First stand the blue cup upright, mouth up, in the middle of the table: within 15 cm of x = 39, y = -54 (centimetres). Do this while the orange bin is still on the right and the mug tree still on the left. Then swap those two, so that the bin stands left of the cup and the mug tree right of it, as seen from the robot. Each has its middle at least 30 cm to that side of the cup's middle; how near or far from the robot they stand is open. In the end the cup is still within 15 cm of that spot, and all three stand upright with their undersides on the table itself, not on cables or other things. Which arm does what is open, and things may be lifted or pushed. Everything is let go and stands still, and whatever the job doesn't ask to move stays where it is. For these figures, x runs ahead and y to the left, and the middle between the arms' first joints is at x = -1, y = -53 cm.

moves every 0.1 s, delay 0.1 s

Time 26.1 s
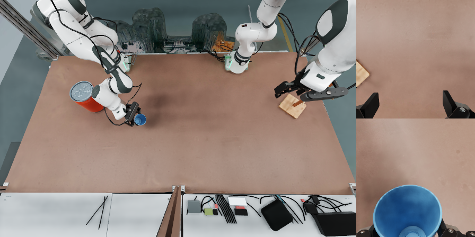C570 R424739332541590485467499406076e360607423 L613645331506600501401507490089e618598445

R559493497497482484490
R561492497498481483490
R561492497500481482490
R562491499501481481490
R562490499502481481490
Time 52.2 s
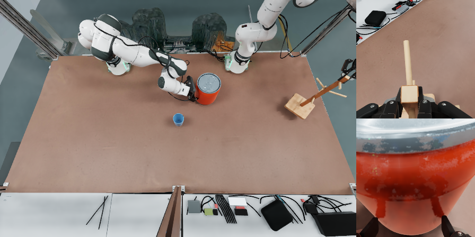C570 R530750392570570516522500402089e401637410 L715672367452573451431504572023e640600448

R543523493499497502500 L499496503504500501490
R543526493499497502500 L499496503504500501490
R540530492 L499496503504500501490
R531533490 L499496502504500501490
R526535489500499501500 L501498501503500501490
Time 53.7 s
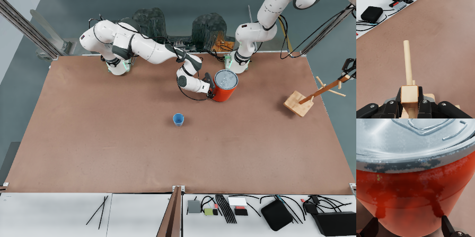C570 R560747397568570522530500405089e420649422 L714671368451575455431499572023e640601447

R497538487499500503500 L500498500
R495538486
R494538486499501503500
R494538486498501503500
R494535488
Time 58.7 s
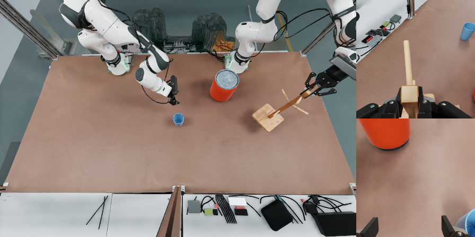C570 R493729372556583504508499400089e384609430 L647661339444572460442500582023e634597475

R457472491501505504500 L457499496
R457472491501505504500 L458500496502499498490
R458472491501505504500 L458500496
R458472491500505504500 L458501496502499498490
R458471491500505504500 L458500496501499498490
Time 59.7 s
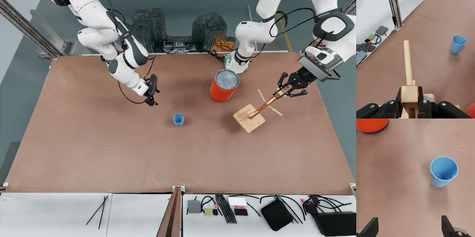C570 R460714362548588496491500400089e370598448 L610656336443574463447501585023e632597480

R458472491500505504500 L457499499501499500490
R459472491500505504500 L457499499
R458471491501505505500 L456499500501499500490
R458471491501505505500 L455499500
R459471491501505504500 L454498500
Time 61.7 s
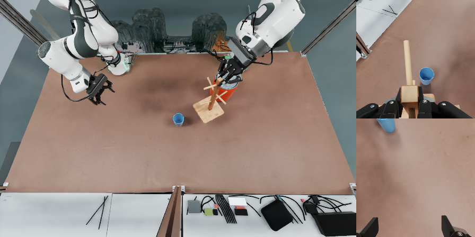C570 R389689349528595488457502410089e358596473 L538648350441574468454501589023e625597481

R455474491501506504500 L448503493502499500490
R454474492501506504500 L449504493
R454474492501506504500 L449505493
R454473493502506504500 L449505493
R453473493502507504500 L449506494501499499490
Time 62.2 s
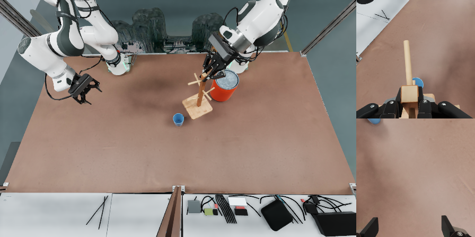C570 R372684348523596487448501414089e358596474 L520647356440574469455500589023e622596478

R453473493502507504500 L448505495
R453472493502507504500 L448506495
R453471493502506503500 L448506495
R454471493502506503500 L447507495501499499490
R455467492502506504500 L447507496
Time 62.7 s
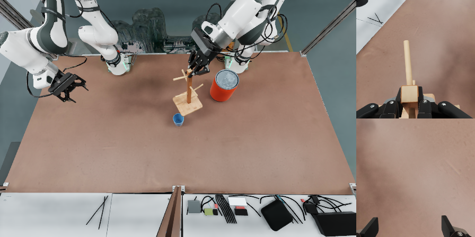C570 R355678348519597487440501420089e357596474 L503647361440574470456501590023e617596474

R457465492502507504500 L446508496
R458463491503507504500 L446508496
R469465491503505503500 L445509496501499501490
R478469490503504503500 L445509497
R485473489502503503500 L445510497
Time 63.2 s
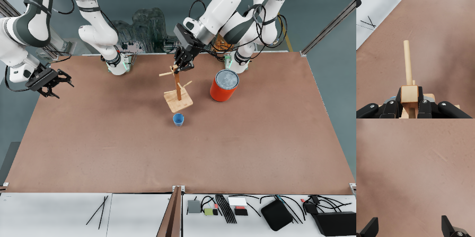C570 R341668348516598487433501426089e357596474 L486647368440574470456501590023e612596468

R490481488502502503500 L444511497
R492487488502500502500 L443511498501499501490
R493491489502500502500 L443512498
R493493489502499502500 L443513498
R493494489502499502500 L442514498502500501490
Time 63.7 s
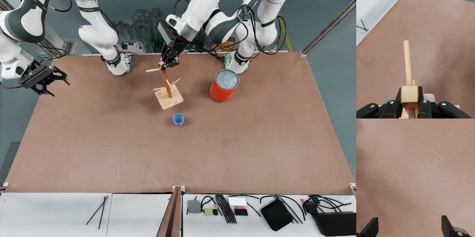C570 R339664348515598487431501428089e357596474 L471648374440574470457502590023e607597462

R493494489502499502500 L442515498
R494493488 L442516498
R496492489 L442518498
R498492492 L442519499
R500494496 L442521500
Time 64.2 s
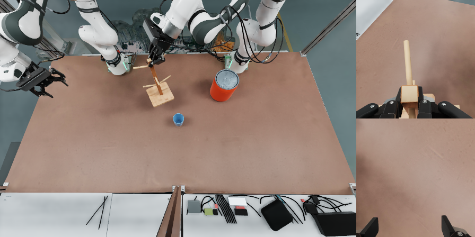C570 R338664346514598489432501427089e356596470 L453650381440575471458501591023e598600453

R501496500 L442523500
R502498502 L443524500
R502499503 L444527499
R502500503 L445529498501499499490
R502500503 L446531498
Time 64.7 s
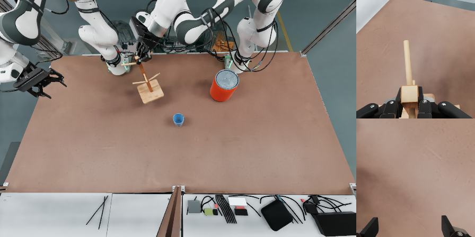C570 R337662345513598489432501427089e356596469 L437653387438574472459500591023e589604446

R502500503 L446533498
R502500503 L447534499
R501500503 L447536500
R501500503 L448538500500497499490
R500500503 L448540500499497499490
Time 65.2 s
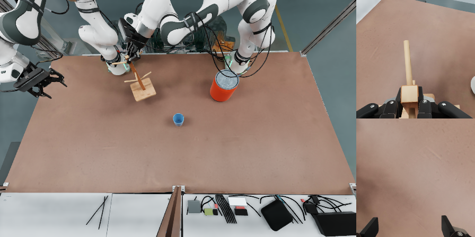C570 R338662345513598489432501427089e356596469 L420659395438574474460499592023e575614442

R500500503 L449542500499497498490
R500500503 L453545499499497498490
R501500502 L458545497498497498490
L463543494498497499490
L470540492498497499490
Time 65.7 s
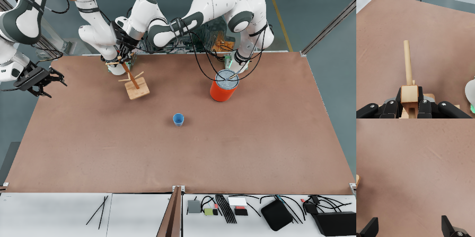C570 R338662346513598489432501427089e356596470 L406668401438574475461498592023e563624441

L475536491498497498490
R499501498 L482531489497496498490
R499501498 L487530487497496498490
R499501498 L490530487497496498490
R499500498 L492532487497497498490
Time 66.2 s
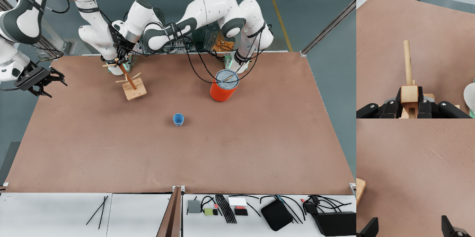C570 R338662346513598489432501427089e356596470 L400673402437574475460497592023e557631442

R499500498 L493533487497497498490
R499500498 L492534488497497498490
R499500498 L492532488497497499490
R499500498 L492530489497497499490
L492528489497497499490
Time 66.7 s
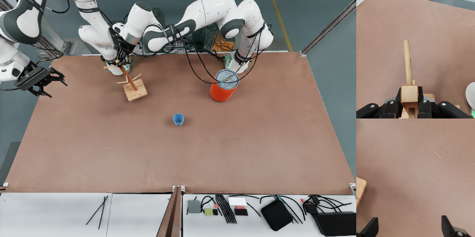C570 R338662346513598489432501427089e356596470 L400676402438575475460498592023e557632441

L492526489497498499490
L492525488497498500490
L492524488497498500490
L492524488497498500490
L493524488497498500490
L493524488497498500490
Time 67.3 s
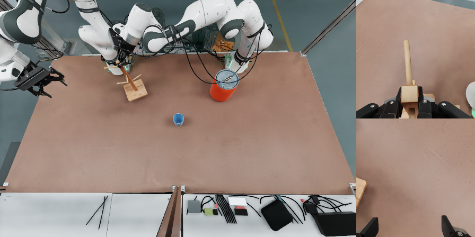C570 R338662346513598488432501427089e356596470 L400677402439575474460498591023e556633441

L493522490
L494517494
L495509498
L497501499
L500496500
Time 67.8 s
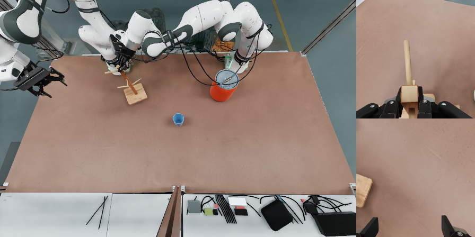C570 R338662346513598488432501427089e356596470 L398684399439574472458500591023e554637441

L502495499
L504497499
L504500500
L505501500
L505501500
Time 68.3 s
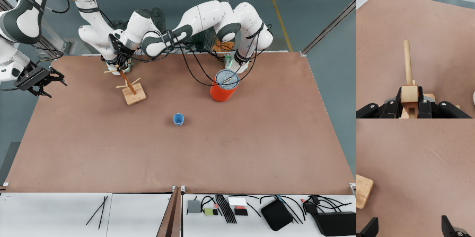C570 R338662346513598488432501427089e356596470 L397683399438573472458500591023e553637441

L505501501
L504502501
L504501501
L504501501
L504501501
L504500501
L504500501
L503500501
L503499500
L502499500
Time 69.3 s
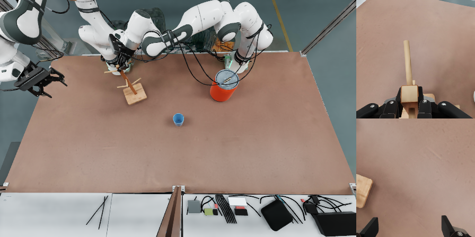C570 R338662346513598489432501427089e356596470 L397683399439574472458500591023e554637441

hold
hold
hold
hold
hold
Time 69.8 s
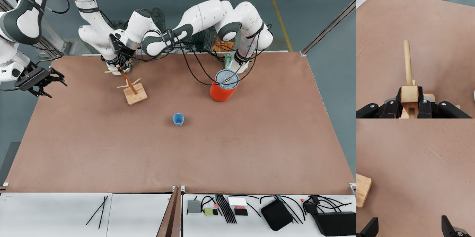C570 R338662346513598488432501427089e356596470 L398683399439574472458500591023e554636441

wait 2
L499505500
L499509500
L499513500
L498515500
L497513499
L496510499
L495506499
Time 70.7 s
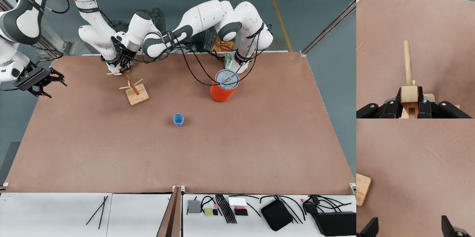C570 R338662345513598488432501427089e356596470 L399687399441576472458501591023e554636441

L494503499
L495500499500501502540
L495498499499501502540
L495498499499501502540
L496499500500500502540
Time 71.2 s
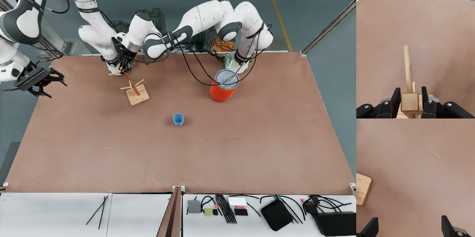C570 R338662345513598488432501427089e356596470 L399688399441576472458500591034e554636441

L506488504500500501540
L516477509500500501529
L527465514500501501515
L536458518
L532468516
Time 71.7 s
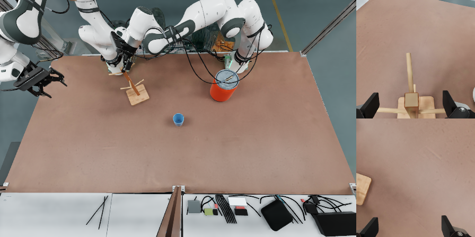C570 R338662345513598488432501427089e356596470 L402678401439574471457501590089e558630442

L526483513
L516500510
L507511508503501498500
L501514507503501499500
L498513506503501500500
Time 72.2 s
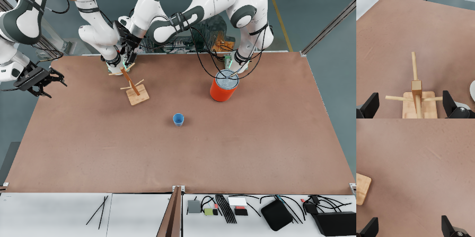C570 R338662345513598488432501427089e356596470 L410669403440574469457502590089e566620444

L497510505503501500500
L496508505503501500500
L496506504
L496505503
L496504502
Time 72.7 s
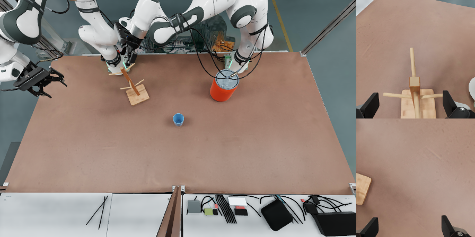C570 R338662345513598488432501427089e356596470 L410671404440575470457501590089e566620444

L495503501
L495502500
L495501500
L496500499
L497498499
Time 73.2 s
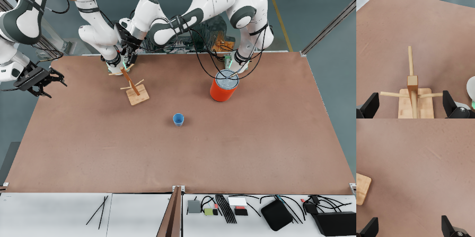C570 R338662345513598488432501427089e356596470 L410672405440575472457500590089e566620444

L497497499
L498497499
hold
hold
hold
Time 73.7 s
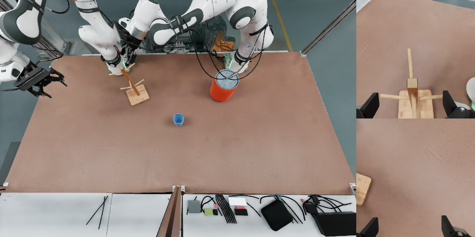C570 R338662345513598488432501427089e356596470 L409672404439574472458500591089e565621444

hold
hold
hold
hold
hold
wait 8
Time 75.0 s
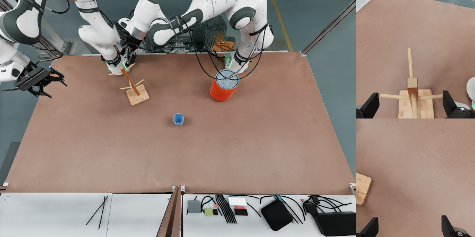C570 R338662346513598488432501427089e356596470 L409672404440575472458500591089e565621444

hold
hold
hold
hold
hold
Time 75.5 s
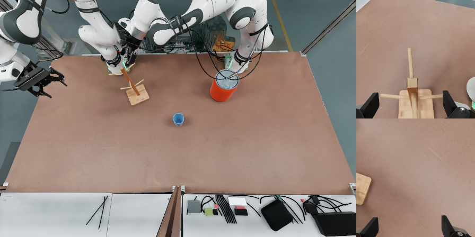C570 R338662346513598488432501427089e356596470 L409672404440575472458500591089e565621444

done
